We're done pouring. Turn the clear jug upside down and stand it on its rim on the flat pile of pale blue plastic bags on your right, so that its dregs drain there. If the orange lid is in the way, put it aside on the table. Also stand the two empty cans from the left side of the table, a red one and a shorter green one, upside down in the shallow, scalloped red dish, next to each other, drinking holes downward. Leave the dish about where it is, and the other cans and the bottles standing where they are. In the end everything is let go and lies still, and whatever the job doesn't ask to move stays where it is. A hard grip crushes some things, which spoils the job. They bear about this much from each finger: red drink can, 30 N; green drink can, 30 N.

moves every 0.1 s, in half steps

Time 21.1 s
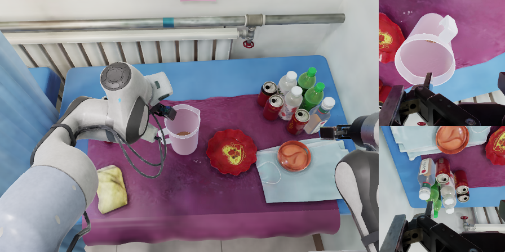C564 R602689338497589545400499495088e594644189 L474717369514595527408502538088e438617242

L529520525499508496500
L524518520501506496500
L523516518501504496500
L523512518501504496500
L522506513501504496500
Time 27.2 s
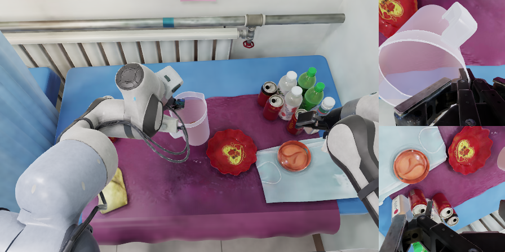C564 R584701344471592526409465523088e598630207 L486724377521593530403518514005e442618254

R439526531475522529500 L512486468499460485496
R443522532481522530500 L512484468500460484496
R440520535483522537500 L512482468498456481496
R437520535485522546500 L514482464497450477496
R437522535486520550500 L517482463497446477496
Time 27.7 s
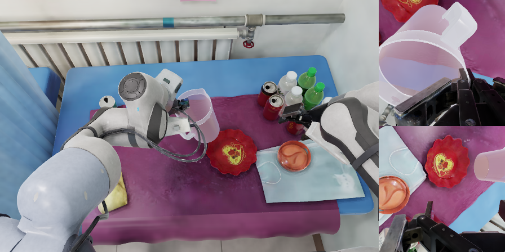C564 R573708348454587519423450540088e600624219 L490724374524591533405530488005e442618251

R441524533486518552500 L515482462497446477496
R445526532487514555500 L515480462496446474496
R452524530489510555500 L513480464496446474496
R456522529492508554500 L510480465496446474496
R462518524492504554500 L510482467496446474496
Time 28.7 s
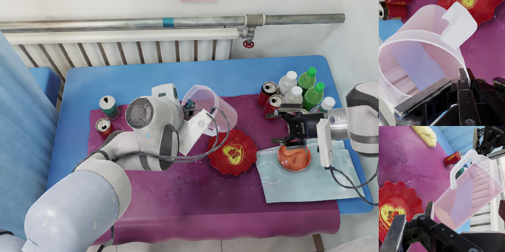C564 R558714353408537513476420555088e605619249 L501723366531586541446552434005e443618244

R476510531494494552500 L507480469494448472496
R477516529494494552500 L507482469494448472496
R479520530495494550500 L507482469492448472496
R479524530495494550500 L507482469492450472496
R479524530495494550500 L507480471493450470496
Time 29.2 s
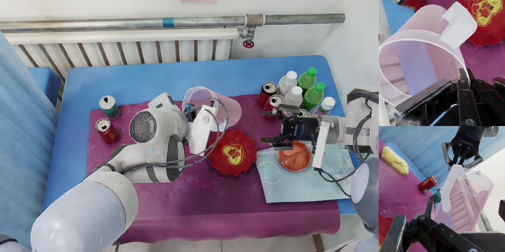C564 R553715355400503509503419559088e594623276 L505722362534582545479554418005e444618241

R483524529494494552500 L509480471493450470496
R480518526495496548500 L509480471492454472496
R476514525496498544500 L511480472494456472496
R468502521497498532500 L506480475495464478496
R469490517499500520500 L501480478498474483496
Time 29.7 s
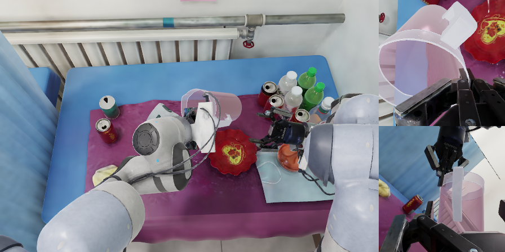C564 R547720357403477507522426563088e585635300 L509722359536579549509549413005e445618239

R472478514503500513500 L498480481499480487496
R478470513504502509500 L496480483502484490496
R483468510504504507500 L498480483502486492496
R488472509503504507500 L498482483501490494496
R486472507503504505500 L498482483501490494496
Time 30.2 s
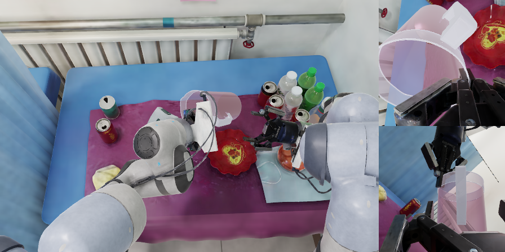C564 R543719358404474506523426563088e583637302 L509722358537579550517547413005e445618239

R482470506503502505500 L497482485501490494496
R478470505 L498480483501488494496
R478470505 L498480483503490495496
R482474506 L495480485503492497496
R488476506 L493482486505492497496
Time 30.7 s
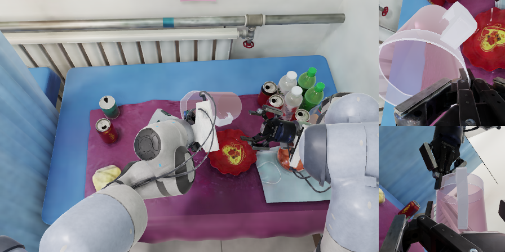C564 R541718358404473505524426563088e583636301 L510722358537578550520546414005e445618239

R492478506 L493482486502494499496
R492478506 L493482486502494499496
R492478506 L493482486502494499496
R492478506 L491482488504494499496
R492478506 L491482488504494499496
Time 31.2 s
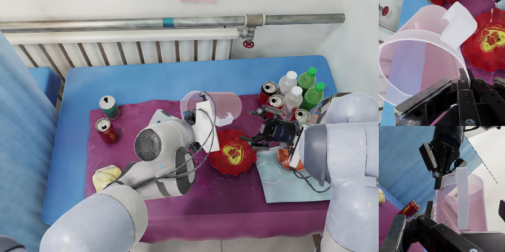C564 R541718359404473505524426563088e583636301 L510722358537578551521546414005e445618238

R492478506 L491482488504494499496
R493480504 L491482488
R496486501 L491482488
R496494499 L493482488
L493482488
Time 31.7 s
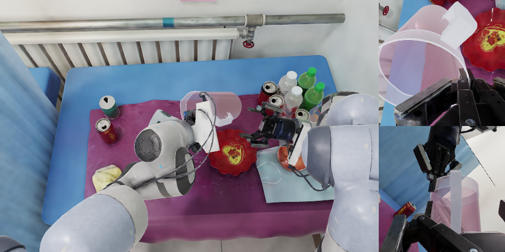C564 R540715360404472505525425561088e583635299 L510722358537578551521546414005e445618238

R500504498 L493482488
R500506498 L493482488
R500506498 L491482488
R500506498 L490484489
R500504498 L492486492
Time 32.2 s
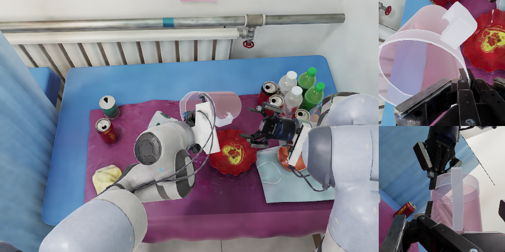C564 R540715359404472506525425562088e584635299 L510720357536577552523547415005e445618236

R500504500 L493492496
L494494499
L494496499
L494496499
L494496499
L494496499
L496496499
L496496501
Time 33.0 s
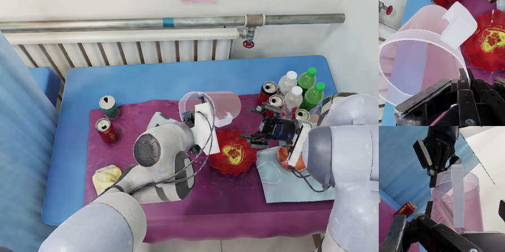C564 R540715359404472506525426562088e584635299 L510720356536577553523547415005e444618235

L496496501
L496498501
L496498501
L496500501
L496498501
L498498501
L498498501
hold
L496498501
R478494499500502502476 L495498503
R459490499500502502476 L498500501
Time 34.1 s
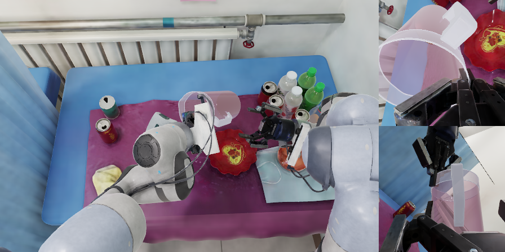C564 R539715360404472507526426562080e583634299 L509719356536577553524547415005e444618235

R448486496501502504476
R456486494501500502492
R464484494
R474484496501502502500
R478484499
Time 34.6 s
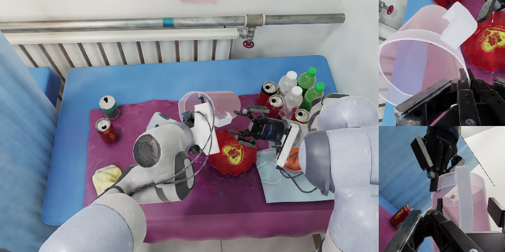C564 R531714359405470507528426562064e581634297 L509719356536577553524548415005e444618235

R480486497
R482488498
R482488498
R482488498
R484490496502502500500
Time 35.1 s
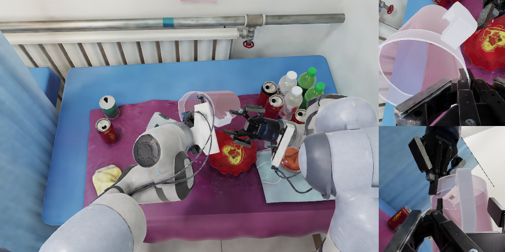C564 R528713359405469508529427562064e581633296 L509719356536577553524548415005e444618235

R486490497
R490490498
R494492499
R497492497
R499494498502500500460
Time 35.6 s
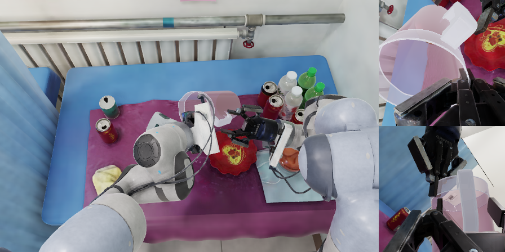C564 R526712359405469508529427561064e580632295 L509719356536577553523548415005e445618235

R499494498502500500460
R499494498502500500460
R499494498502500500460
R499494498502500500467
R499494498502500500477
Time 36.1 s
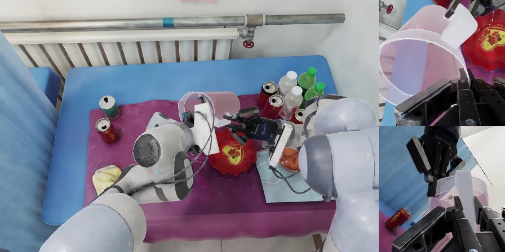C564 R526712360405469508529427561020e580632295 L509720356536577553523547415005e444618234

R499496498502500500481
R499496496502500500481
R499498496502500500481
R499498496
R499498496
R499498496
R499498496
R499498496
R499498496
R499498496
R499498496
R499498498
R499498498
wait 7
L500500500498502500540
L500500500498502500540
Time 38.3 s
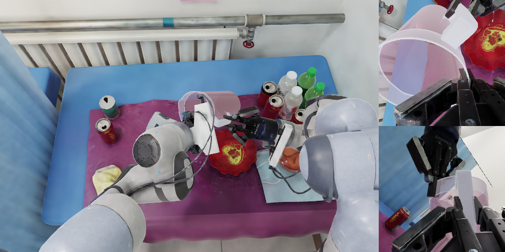C564 R526712359405469508530426560020e581632295 L509719356536577553523547415011e444618234

L500500500500502500540
L501498502500500500540
R507502504 L501498502500500500540
R509504506 L501498502500500500540
R509504506 L500498502500502500531
